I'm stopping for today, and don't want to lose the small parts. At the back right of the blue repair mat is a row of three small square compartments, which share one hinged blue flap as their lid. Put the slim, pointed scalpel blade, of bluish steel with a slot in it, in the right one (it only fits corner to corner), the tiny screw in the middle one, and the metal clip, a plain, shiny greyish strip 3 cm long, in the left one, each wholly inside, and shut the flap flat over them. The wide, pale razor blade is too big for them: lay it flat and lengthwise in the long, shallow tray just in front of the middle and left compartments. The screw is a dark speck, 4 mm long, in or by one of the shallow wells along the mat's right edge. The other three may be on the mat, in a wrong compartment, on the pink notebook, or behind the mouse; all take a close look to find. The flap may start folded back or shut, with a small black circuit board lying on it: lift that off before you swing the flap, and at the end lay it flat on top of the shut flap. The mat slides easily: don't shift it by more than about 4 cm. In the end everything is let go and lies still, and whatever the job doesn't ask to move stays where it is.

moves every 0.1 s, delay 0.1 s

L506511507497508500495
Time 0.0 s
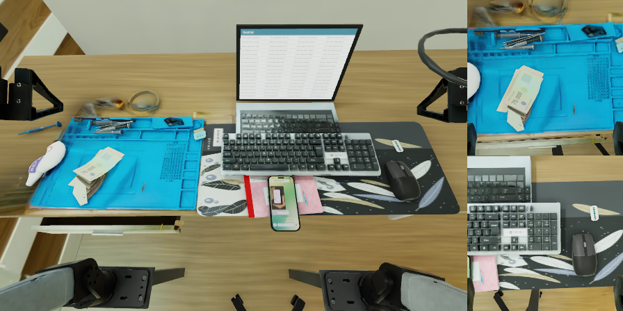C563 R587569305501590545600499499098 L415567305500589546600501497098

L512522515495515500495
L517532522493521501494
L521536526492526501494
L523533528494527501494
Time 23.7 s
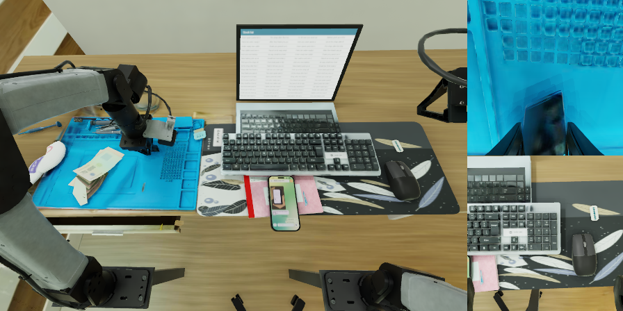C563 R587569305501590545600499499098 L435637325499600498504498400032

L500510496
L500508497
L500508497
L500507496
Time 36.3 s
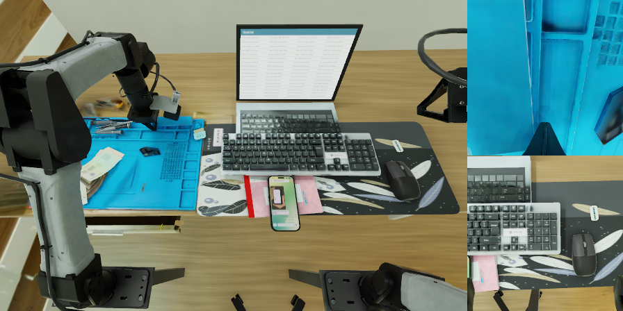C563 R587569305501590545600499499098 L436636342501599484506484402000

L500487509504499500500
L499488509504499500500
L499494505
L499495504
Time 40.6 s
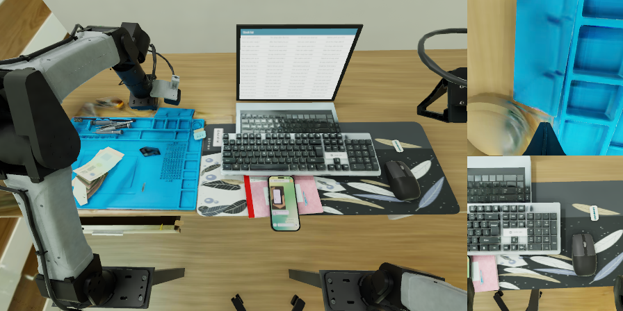C563 R587569305501590545600499499098 L435631357498599515507515401000

hold
L500491501500500500519
L500483501500500500519
L500475496500496500513
L500471491500492500500
L499478480499485501500
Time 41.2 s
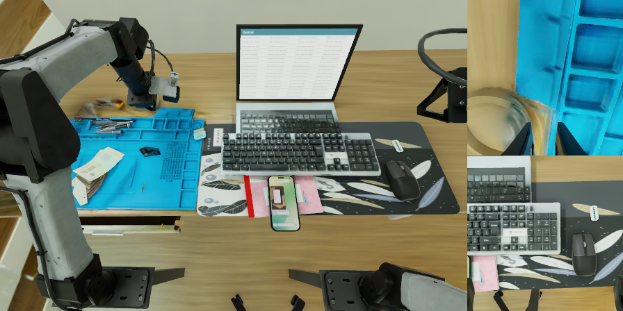C563 R587569305501590545600499499098 L435627356498599514508515401019

L499484472498479501500
L498494466497475501500
L498501464496473501500
L497504466497471501500
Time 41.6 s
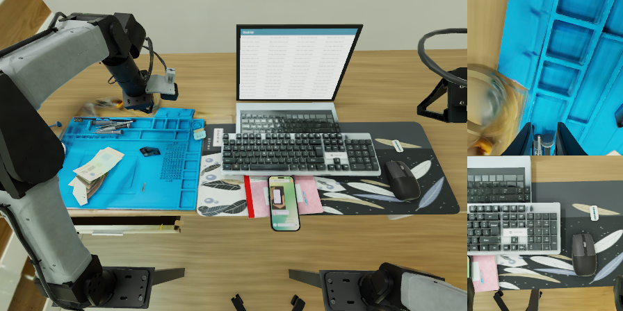C563 R587569305501590545600499499098 L435622348495599512526513404019

L497503468498471501500
L497501469499470501500
L497500470499470501500
L497501470499470501500
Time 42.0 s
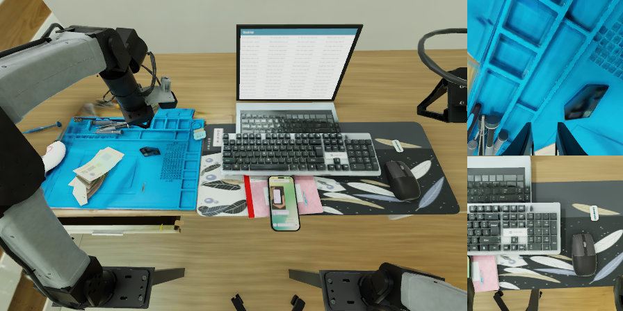C563 R587569305501590545600499499098 L435622334492600505554509416019

L497502470498471501500
L497503469498471501500
L497502469498471500500
L497502467498470500500
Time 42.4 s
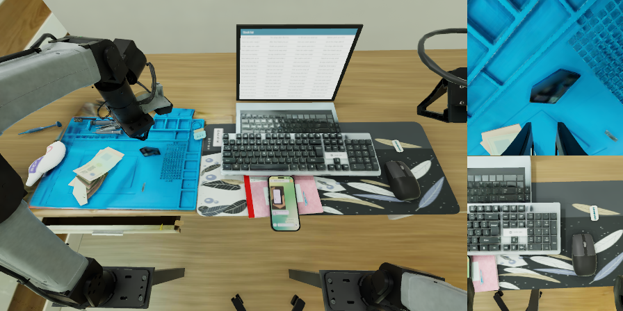C563 R587569305501590545600499499098 L435623324491600500575507434019

L498502467498470500500
L499502466497470499500
L499503466497471499500
L500504465496471498500
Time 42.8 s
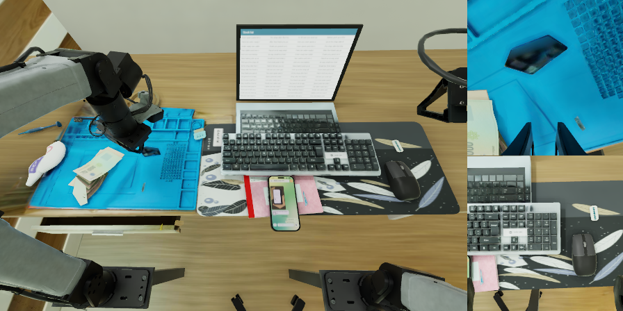C563 R587569305501590545600499499098 L434622314490599497589507454019

L500504464496471498500
L501504464496471497500
L500505464497470497500
L500513470498474496500
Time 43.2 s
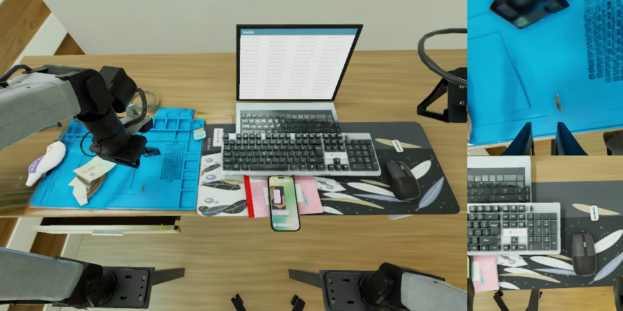C563 R587569305501590545600499499098 L433623303493600493598505480019

L501519477500479497500
L501518489501486497500
L501519499502491498500
L501517506504494498500
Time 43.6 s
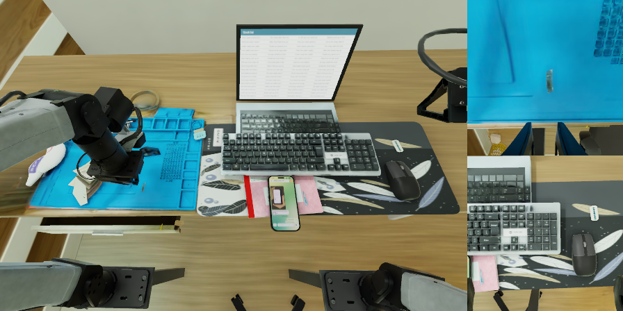C563 R587569305501590545600499499098 L434627294497599490600503497019

L500517506504496498500
L500513504502497498500
L500511505502498499500
L499510505502498499500
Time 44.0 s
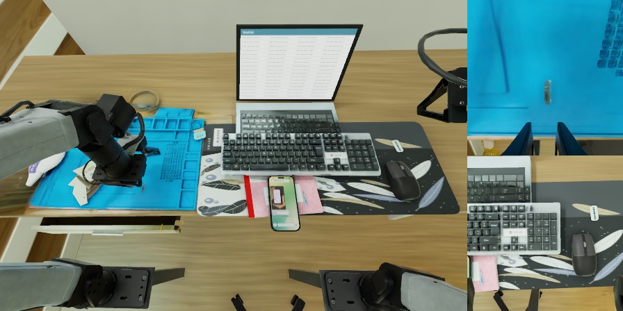C563 R587569305501590545600499499098 L434631294498600493600502501019

L499513503
L499513502501499499500
L499513502
L499512502
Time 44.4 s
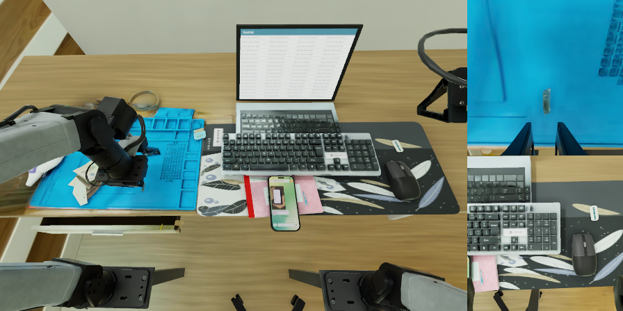C563 R587569305501590545600499499098 L434633295498600495600502501019

L499509502
L499507502
L498506501
L498506500
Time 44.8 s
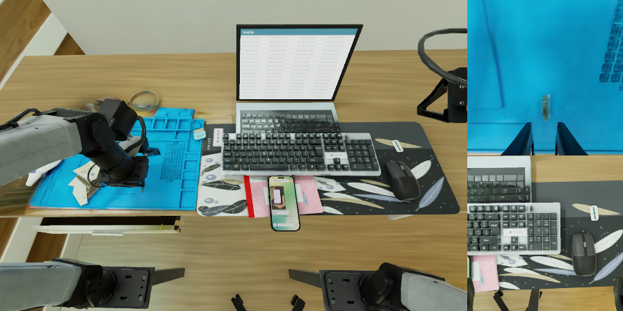C563 R587569305501590545600499499098 L434634295498600497600502501019

L498506500
L498506499
L499505498
L500504498
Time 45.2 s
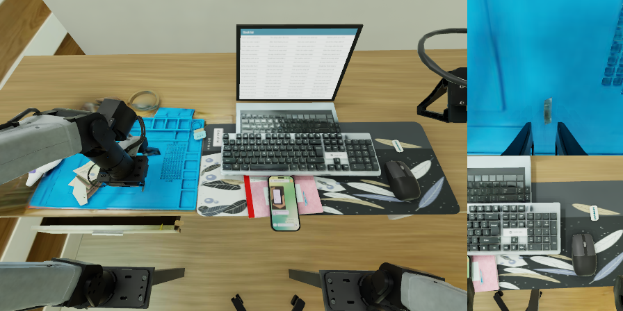C563 R587569305501590545600499499098 L434635295499600496600501502019

hold
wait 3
L501503498
L503506497
L504508497
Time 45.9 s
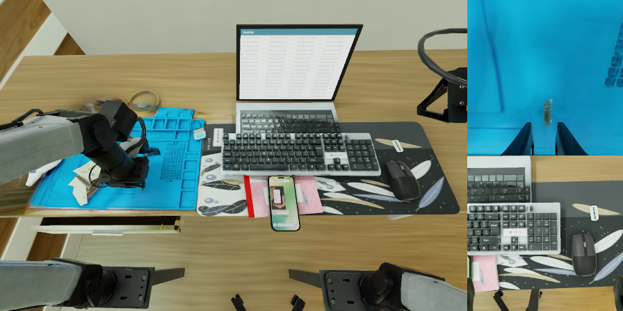C563 R587569305501590545600499499098 L434637295499600495600501502019

L504508498501501500500
L503506500
L504504501
L504502502
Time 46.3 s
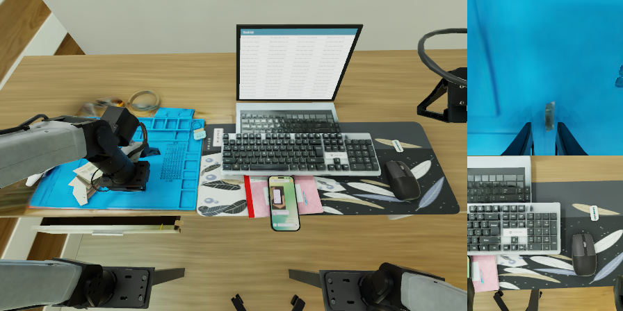C563 R587569305501590545600499499098 L434639294499600494600501502019

L504501502
L503502501
L503502501
L503502500501500500500
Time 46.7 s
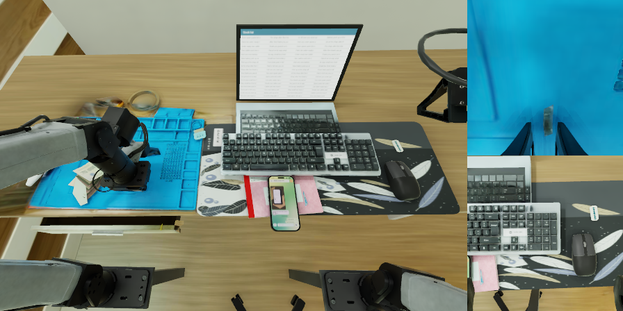C563 R587569305501590545600499499098 L434640294499600496600501502019

L503502500
L503501500
L503500501
L503501501502501500500
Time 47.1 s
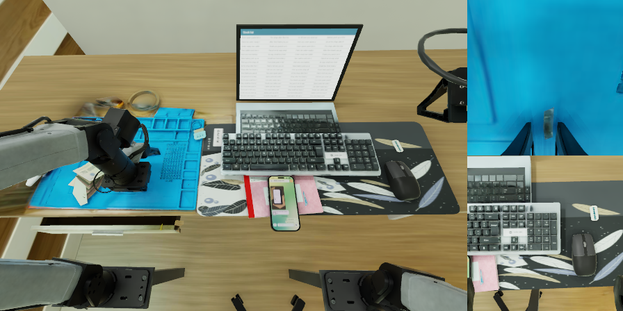C563 R587569305501590545600499499098 L434640294499600496600501502019

L503502500
L502503500
L502503501502500500500
L501503500
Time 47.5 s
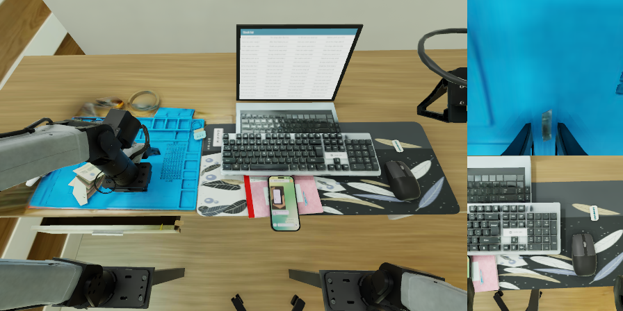C563 R587569305501590545600499499098 L434641294499600496600501501019

L501503499
L501503499
L501503499
L501503499
L501503499
L501503499
L501503499
L501503499501500500495
L501503499501500500495
L501503499501500500494
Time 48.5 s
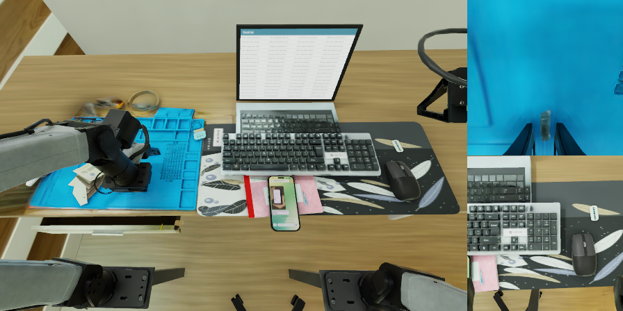C563 R587569305501590545600499499098 L435641294500600497600500501015

L501503499501500500495
L500503499501500501495
L500503499500500501495
L500503498500500501495
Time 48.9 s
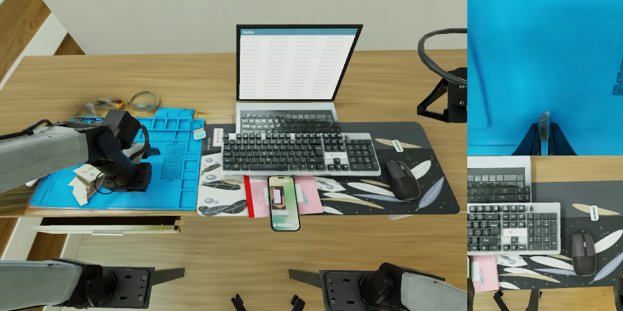C563 R587569305501590545600499499098 L435641294500600498600500501008

L500503498500500501495
L500503498499500501495
L501503498
L501503498499500500507
L501503498
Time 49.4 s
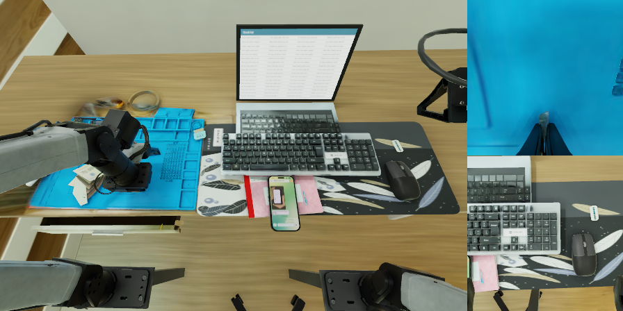C563 R587569305501590545600499499098 L435641294500600498600500501006

L501503498
L500503498
L500503498
L500503498
L500503498
L500503498
L500503498
L500494498498500501500
L500485498496500502500
L500476499495500502500
L501469501494500502500
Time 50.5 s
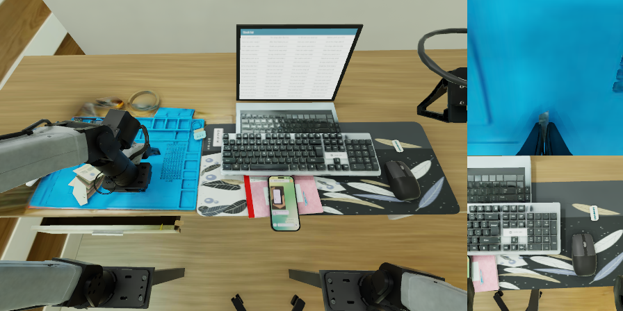C563 R587569305501590545600499499098 L435640294500600496600500501006

L501466506494500502500
L500466507493500502500
L501475518494500501500
L501484528496500501500
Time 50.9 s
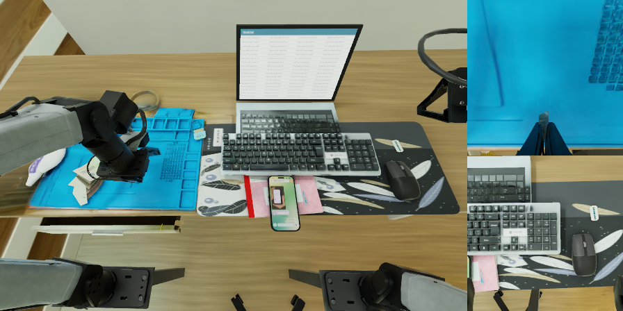C563 R587569305501590545600499499098 L435631298499600494600501501006

L500491525497500501500
L500494529
L499493533500500500500
L498493533
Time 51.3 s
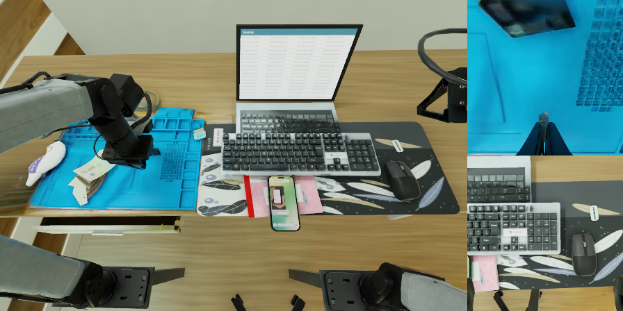C563 R587569305501590545600499499098 L437629309499600491600501501006

L498494536502500500500
L499494537
L499494533
L499494535502501500500
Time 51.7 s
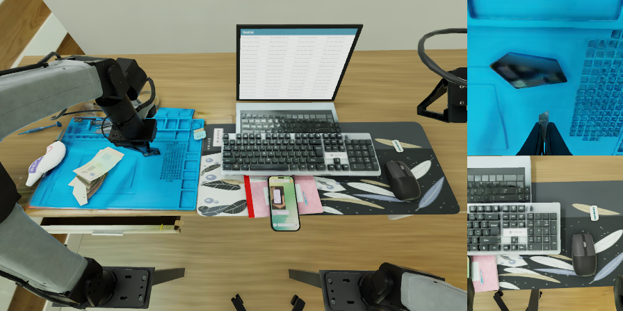C563 R587569305501590545600499499098 L437629320499600493600501502006

L498494535
L497494532
L497495535501501500500
L497496532
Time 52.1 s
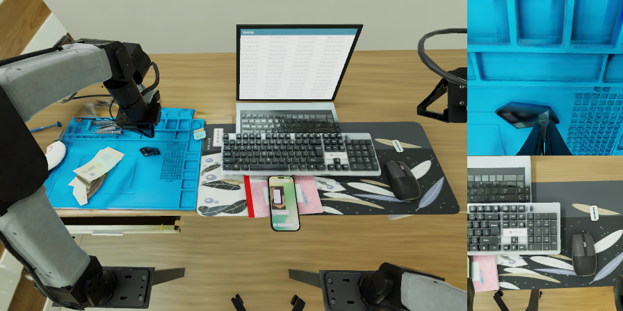C563 R587569305501590545600499499098 L438629331500600496600500502006

L497495531500501501500
L497498528
L497499520500501501500
L496500517
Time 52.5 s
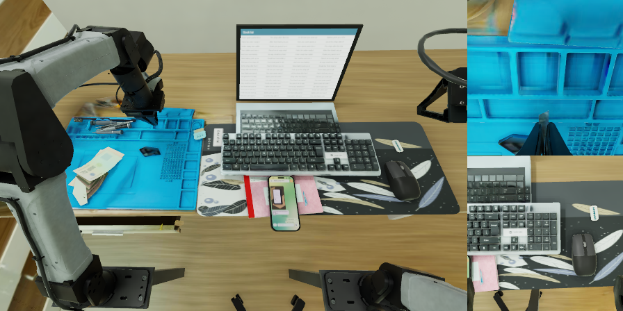C563 R587569305501590545600499499098 L439629343500600498600500502006

L496500514
L495499512
L495501507
L495503503
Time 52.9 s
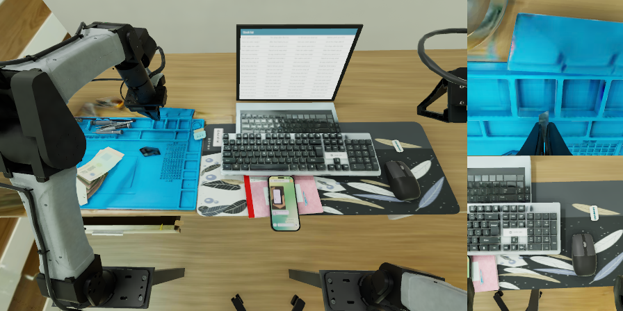C563 R587569305501590545600499499098 L439630347500600498600500502006

L495505502
L495507502
L495509502
L495509502
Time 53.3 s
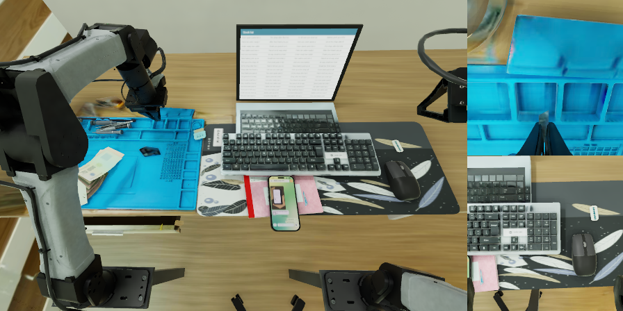C563 R587569305501590545600499499098 L439632347500600498600500502006

L495507502
L495505502
L495503502
L495503501
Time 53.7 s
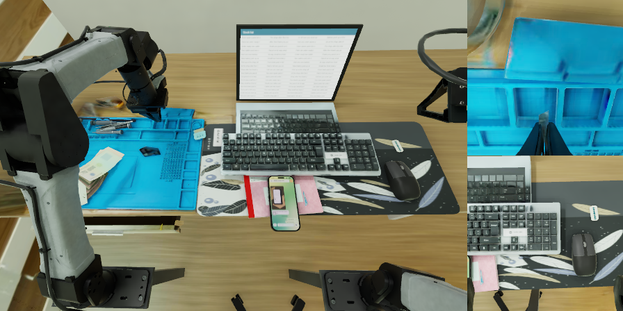C563 R587569305501590545600499499098 L439633347500600498600500502006

L495503501
L495502501
L497501501
L498499501
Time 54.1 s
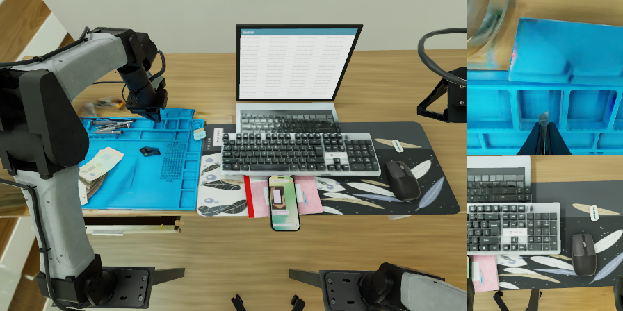C563 R587569305501590545600499499098 L438634347500600497600500501006

L500498501
L500498501
L500498501
L500498501
L500498501
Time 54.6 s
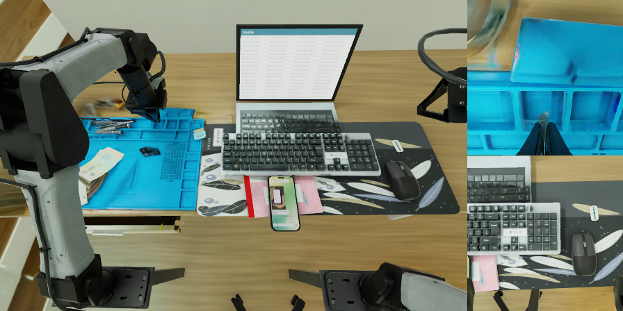C563 R587569305501590545600499499098 L437634347500600497600501501006

L501498501
L501498501
hold
hold
hold
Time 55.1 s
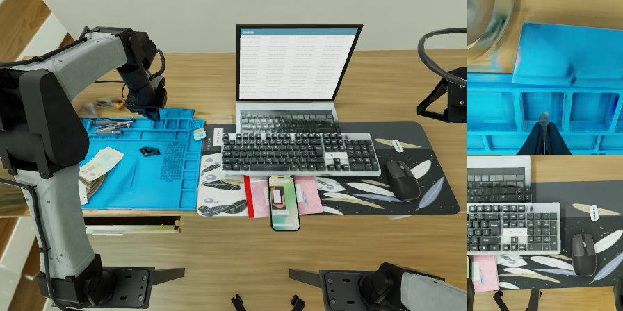C563 R587569305501590545600499499098 L437633348499600498600501501006

hold
L500504498
L499507497498500500500
L499509496
L499511496
L499511496
L499511496
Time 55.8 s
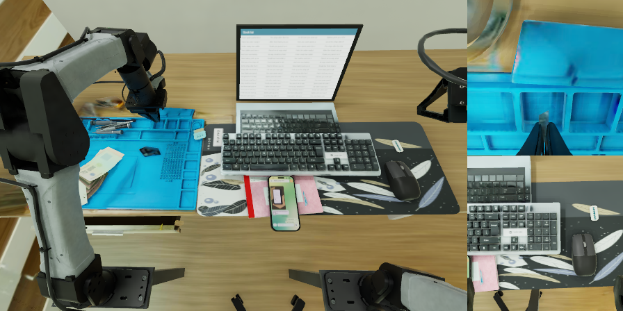C563 R587569305501590545600499499098 L437634347499600497600501501006

L499510497
L499510497
L499509498
L499509497
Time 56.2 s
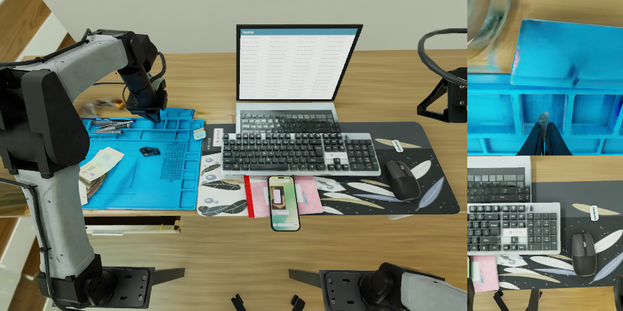C563 R587569305501590545600499499098 L437635347499600497600501501006

L499511497
L499512497
L499513497
L499513497500500500500
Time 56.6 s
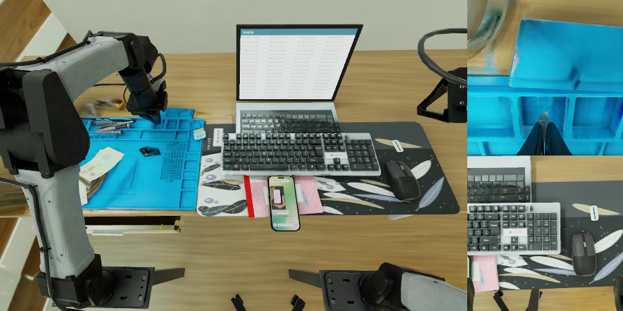C563 R587569305501590545600499499098 L437636347499600497600501501006

L499513497
L499511497
L499506500
L500504500
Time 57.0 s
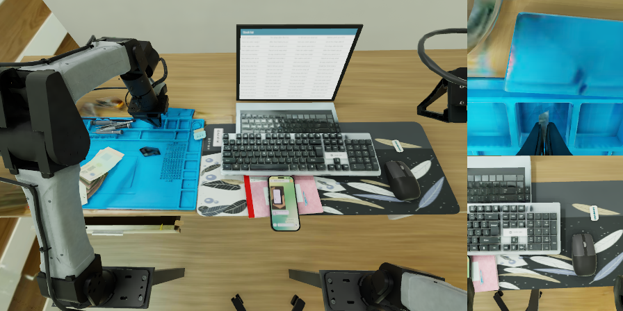C563 R587569305501590545600499499098 L437639347499600496600501501006

L499504499
L499504498
L499504498
L499503498
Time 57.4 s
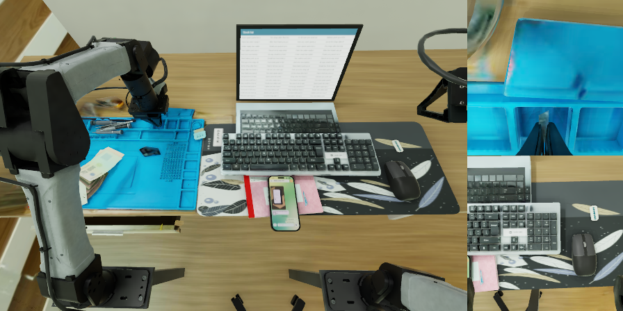C563 R587569305501590545600499499098 L437639347499600497600501501006

hold
hold
hold
hold
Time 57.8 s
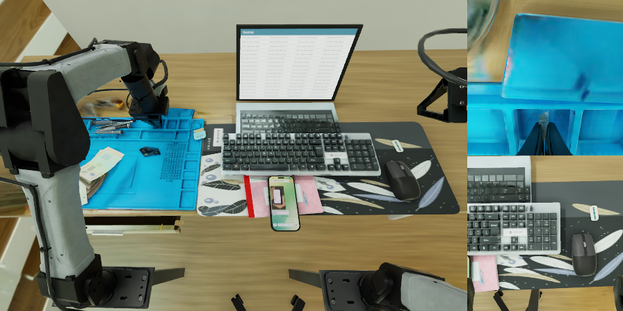C563 R587569305501590545600499499098 L437640346499600497600501501006

hold
L500498500
L500498500
hold
hold
hold
L500498500
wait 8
L500498500500500500514
L500498500500500500508
hold
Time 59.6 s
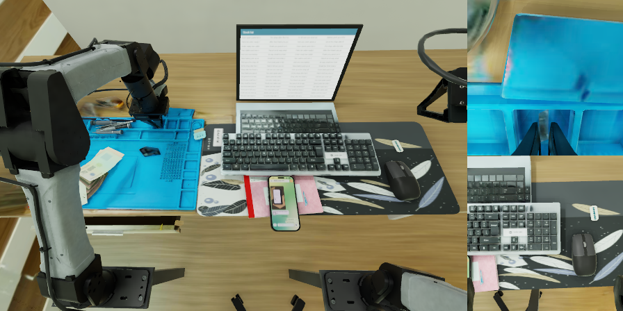C563 R587569305501590545600499499098 L437640346499600496600501501016

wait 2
L500499501
L500499502
L500499502
L500499502
L500490502
L500481502
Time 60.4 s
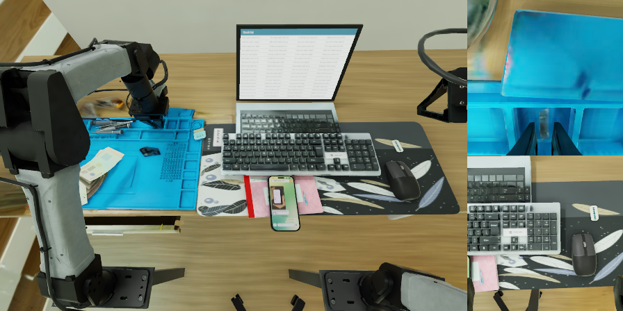C563 R587569305501590545600499499098 L437640346499600496600501501014

L500473502
L500469500500500500500
L501468495498501500500
L502467491498502500500
